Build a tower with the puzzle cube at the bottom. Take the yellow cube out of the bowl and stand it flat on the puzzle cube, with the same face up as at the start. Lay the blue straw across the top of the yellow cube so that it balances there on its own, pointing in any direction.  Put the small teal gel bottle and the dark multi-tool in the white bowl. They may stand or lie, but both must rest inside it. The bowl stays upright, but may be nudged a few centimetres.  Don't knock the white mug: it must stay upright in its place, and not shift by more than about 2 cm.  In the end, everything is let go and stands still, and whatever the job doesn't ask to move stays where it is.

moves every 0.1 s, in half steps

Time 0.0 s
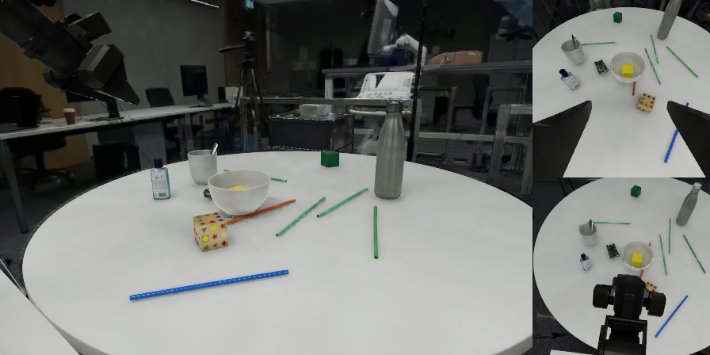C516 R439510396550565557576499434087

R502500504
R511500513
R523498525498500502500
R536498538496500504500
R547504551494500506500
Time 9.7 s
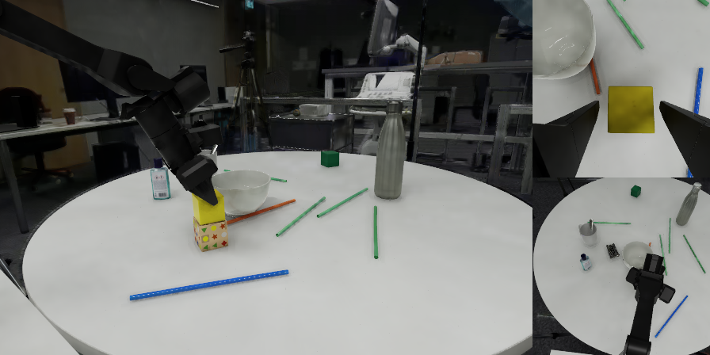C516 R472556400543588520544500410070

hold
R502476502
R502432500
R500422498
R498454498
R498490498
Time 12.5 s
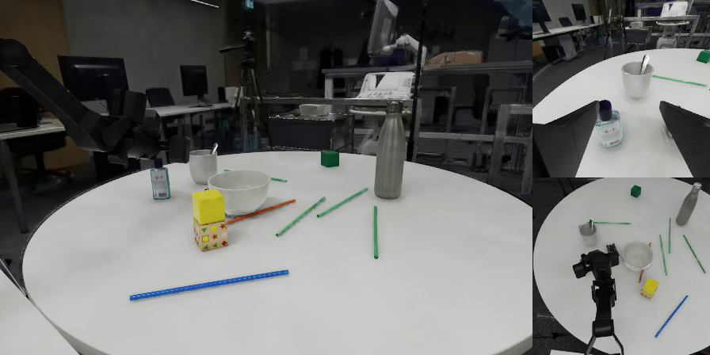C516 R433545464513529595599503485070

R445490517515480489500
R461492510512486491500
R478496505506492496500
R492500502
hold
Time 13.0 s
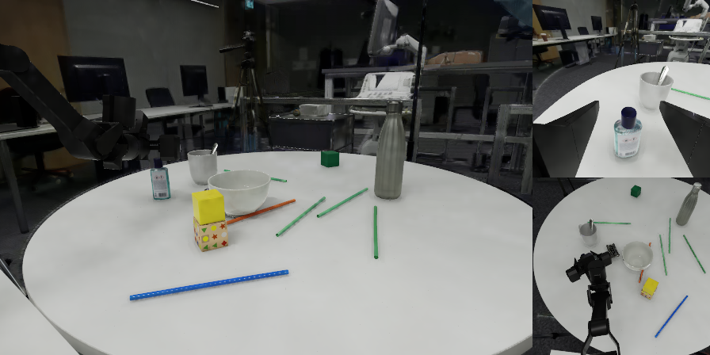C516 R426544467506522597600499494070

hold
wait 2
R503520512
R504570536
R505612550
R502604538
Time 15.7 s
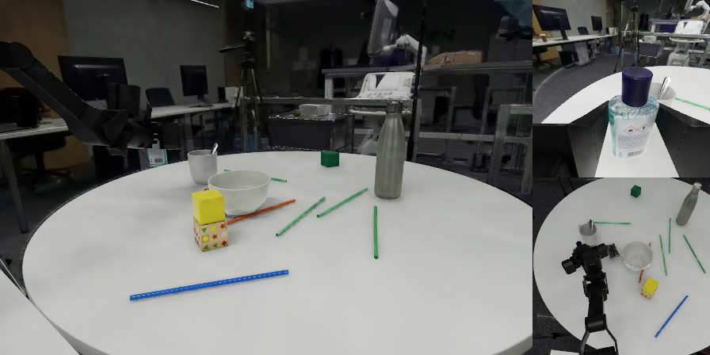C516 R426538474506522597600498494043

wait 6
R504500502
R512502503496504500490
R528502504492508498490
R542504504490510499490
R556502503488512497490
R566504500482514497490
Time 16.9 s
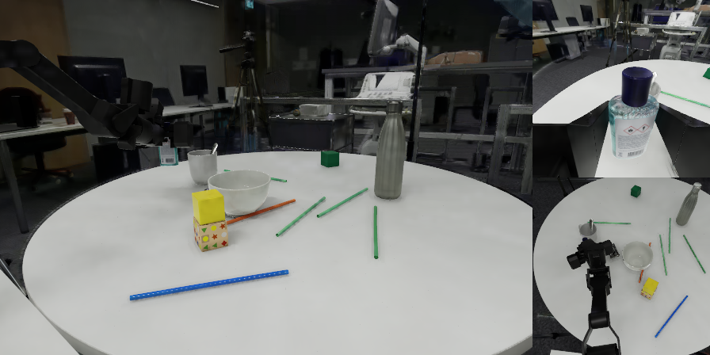C516 R436539474513530594599496487043

R574504498480516497490
R582504491478518497490
R583502483476518497490
R585502475474518497490
R584500467472518498490
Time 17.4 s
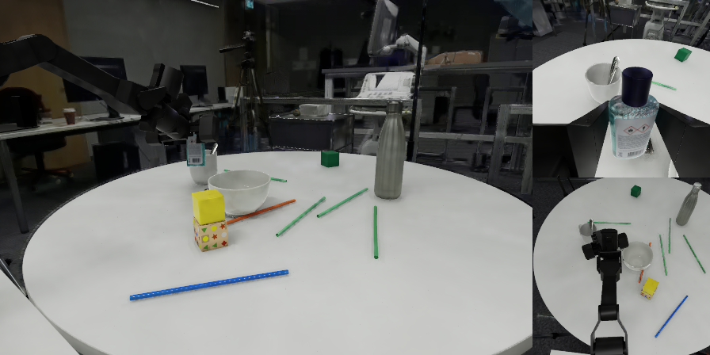C516 R456540470527549583596490474043

R580500459472516498490
R577498452472516500490
R571498448472516500490
R563496442472514500490
R555496441474512499490
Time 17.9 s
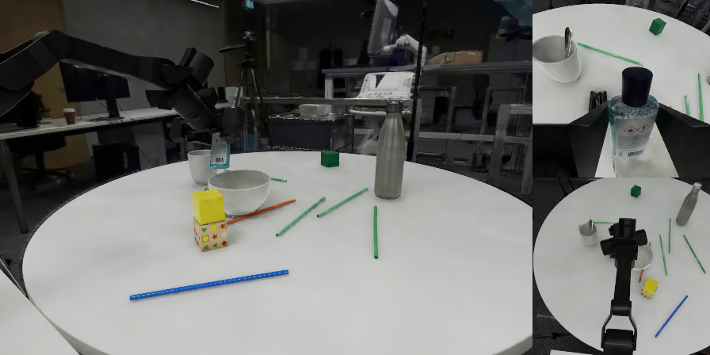C516 R474540457537567564592482465043

R547496441476512501490
R539496444478510501490
R531496448480508501490
R522498459484506501490
R516498471490506501490
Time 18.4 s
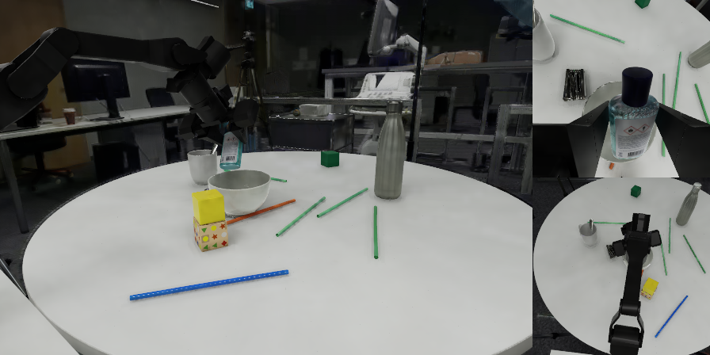C516 R482538444541576550590477462043

R509500483494504500490
R504500494
hold
hold
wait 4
R506552506494500506490
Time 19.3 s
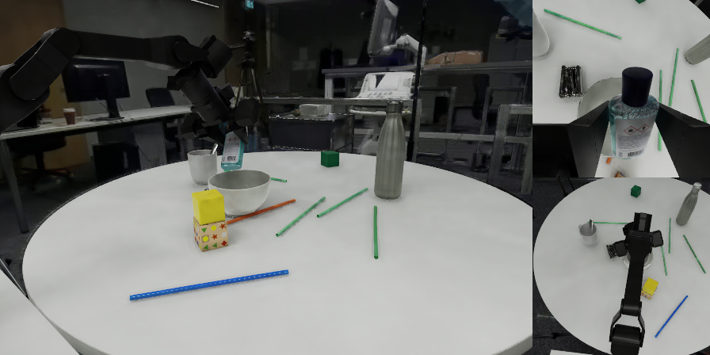C516 R483539443541578548589476462043

R515654513483504517490
R515686511479506519490
R506612504487504513490
R502526500
R502490502
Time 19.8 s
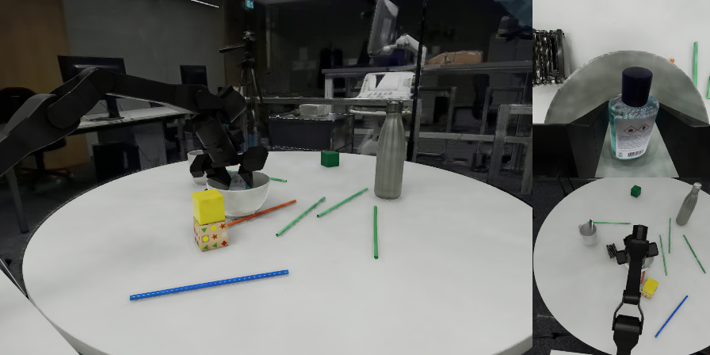C516 R485565444534586538591481462043

hold
hold
hold
R498502500500500500520
R500500500500500500520
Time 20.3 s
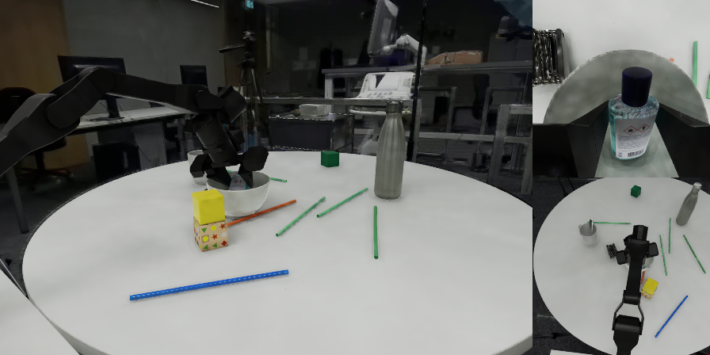C516 R485565444534586538591481462044

R500498500500500500520
hold
hold
hold
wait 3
R496454494504500498500
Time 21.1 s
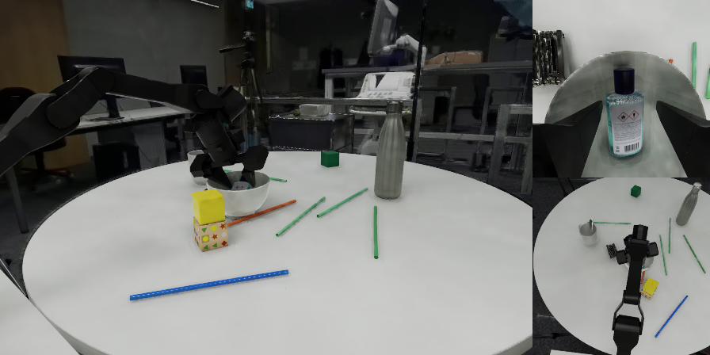C516 R485564444534586539590481462062

R481366477510500491500
R472342472511500489500
R483406483508500494500
R494480494
R498508500
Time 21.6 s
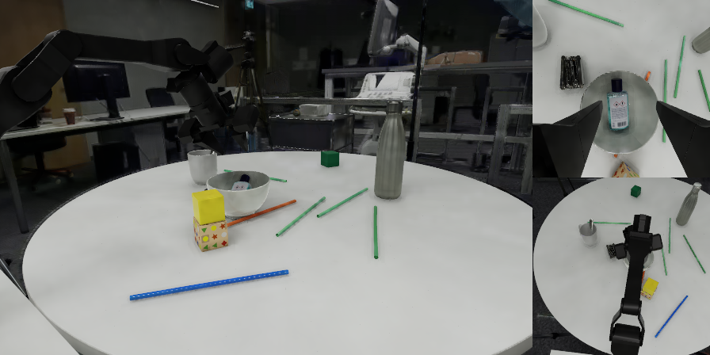C516 R481542440538582543590479461062

hold
hold
hold
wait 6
R495508518502502500500
R476532565512508501500
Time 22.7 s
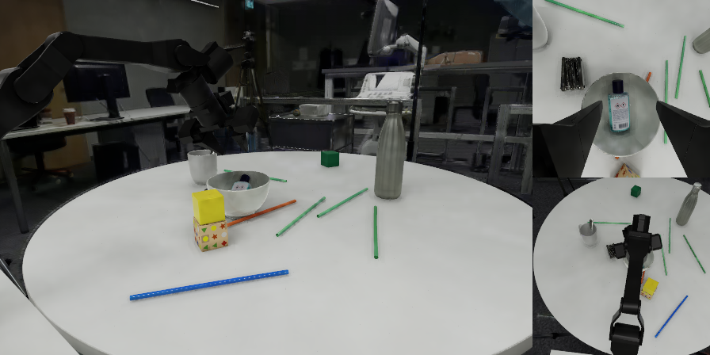C516 R481543443539581544589479459062

R443560619522514505500
R412582653531518510500
R392584654535518512500
R397572626531514512500
R430548580521510509500
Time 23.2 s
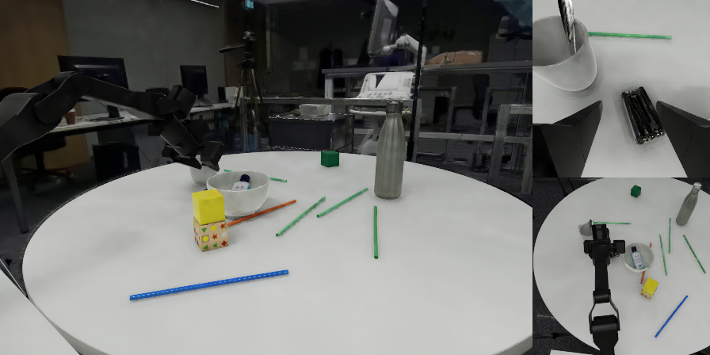C516 R458562476540572557583497445062

R472520532508504504500
R498504504
hold
hold
hold
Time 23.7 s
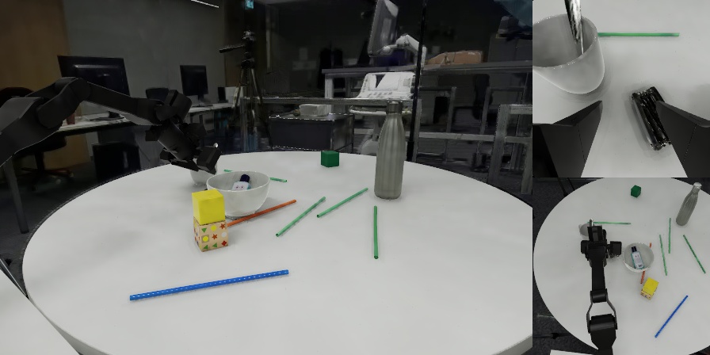C516 R457564478541571557582499443062

hold
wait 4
R500512500500500500522
R500522500500500500522
R500524498498500500510
R500526500
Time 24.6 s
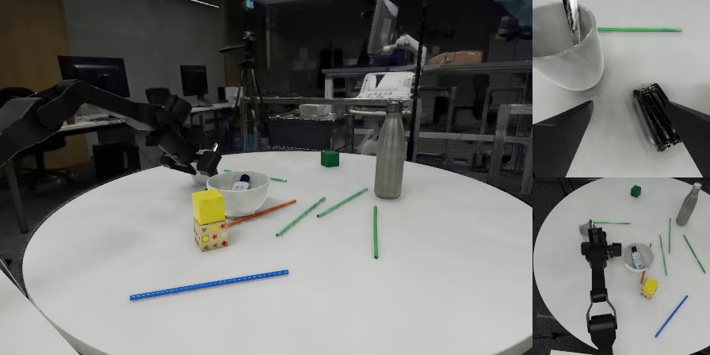C516 R457567478541571557582499443084

R502528500
R500524500
R498524500
R500526500
R500528500
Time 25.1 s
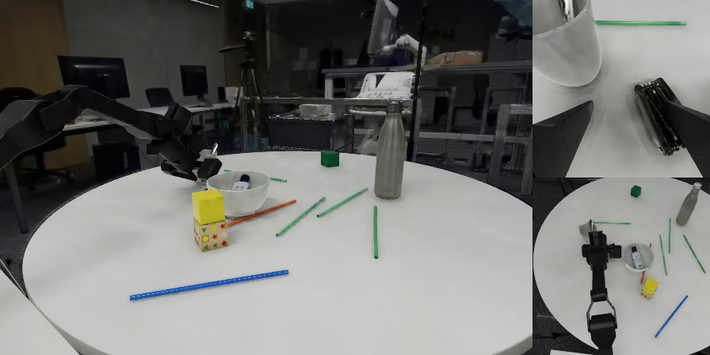C516 R457571478541571558582499443084

R488518503500494502500
R476514505498488502500
R478516503496490502500
R472516504496490502500
R466514506496488502500
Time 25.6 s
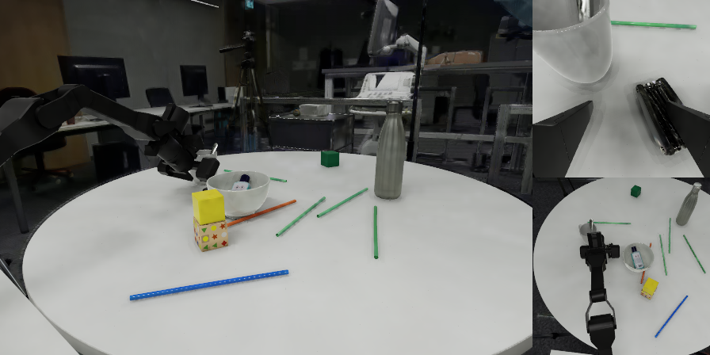C516 R454571479538570561586498449084

R474514503496490502500
R474516503496488502500
R470514504496486502500
R474516503496488502500
R472516504496488502500
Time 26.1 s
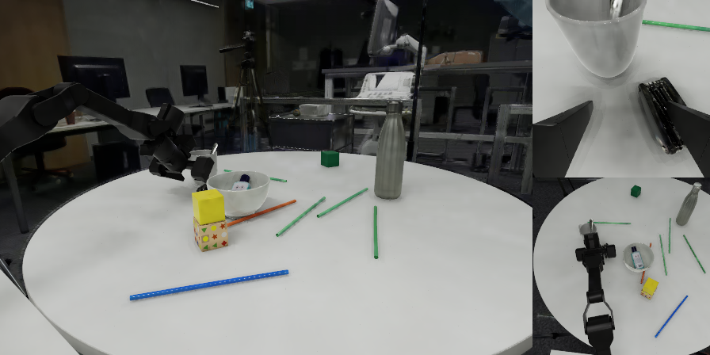C516 R448572481531570564591498458085

R470514504496488502500
R474516501496490502500
R470512504496488502500
R468514504496486502500
R474512503496488502500
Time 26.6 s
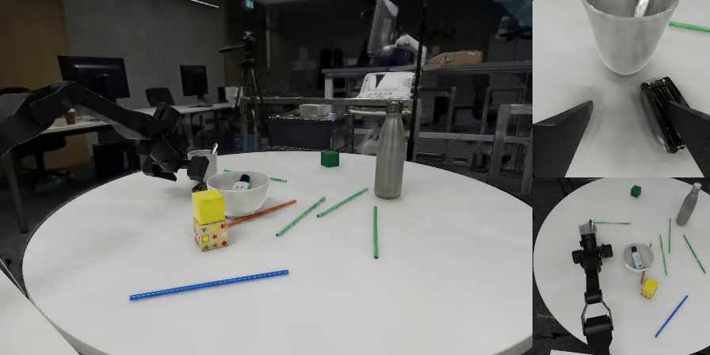C516 R442572483525571566594498467085

R472514504496488502500
R470514504496488502500
R476514503496490502500
R486514501496494502500
R494514498
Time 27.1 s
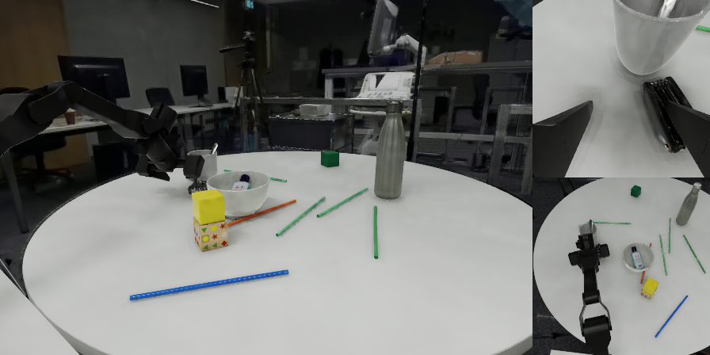C516 R438572484520572567596498474085

R496500496
R496488496
R496492496
R498486498
R498476500
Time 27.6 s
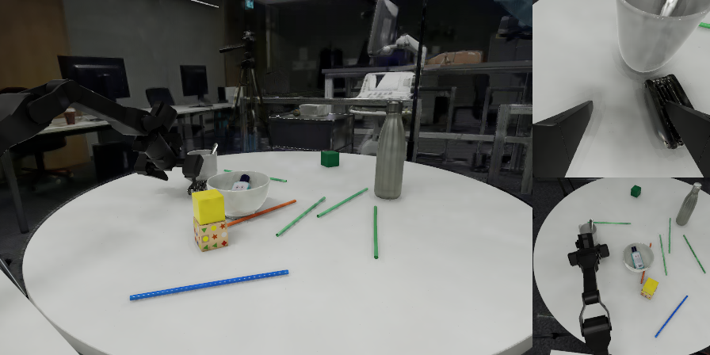C516 R437570483518574565597498475085

R498478500
R510490497
R520498495
R520498493
R518496495
